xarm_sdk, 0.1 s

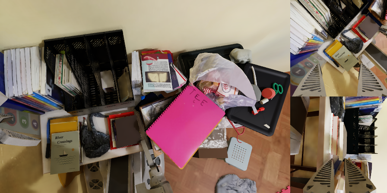R 308 -126 36, 92 30 -24, 23 8 97, 32. L 365 264 303, 2 -7 -100, -62 -79 4, 119. Camera 298 -104 832, 30 -5 -95, -4 -100 3
right.set_servo_cartesian([308.5, -125.6, 35.6, 103.9, 0.2, 108.1])
right.set_gripper_position(227)
left.set_servo_cartesian([365.1, 264.1, 302.5, 177.7, -3.2, -37.9])
left.set_gripper_position(841)

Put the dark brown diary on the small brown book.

right.set_servo_cartesian([331.4, -118.6, 39.9, 103.3, 0.2, 108.0])
right.set_gripper_position(233)
